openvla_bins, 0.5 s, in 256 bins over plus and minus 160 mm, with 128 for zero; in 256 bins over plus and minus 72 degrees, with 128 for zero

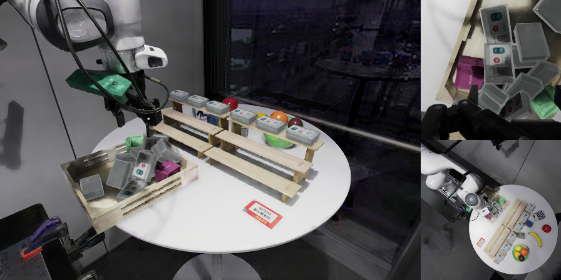R -190 -22 603, -5 79 61, -91 -29 30, 83. Camera 453, -1 -87 -49

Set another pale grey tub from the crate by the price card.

128 129 129 128 128 128 255
